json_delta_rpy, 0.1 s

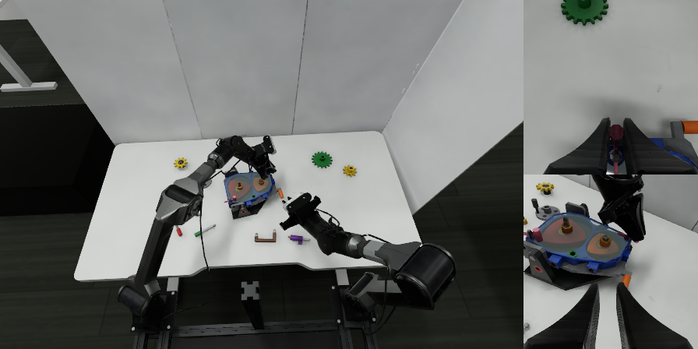R 278 -118 160, 77 46 -44, 56 -82 12, 13. L 460 -75 90, 9 -61 -79, -98 -20 4, 10. Camera -154 -43 970, 56 1 -83, -2 -100 -2

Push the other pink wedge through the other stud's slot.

{"left": {"position": {"x": 0.4, "y": -1.9, "z": 0.1}, "rotation": {"roll": 0.0, "pitch": -0.1, "yaw": -0.2}, "grip": 0.00}}
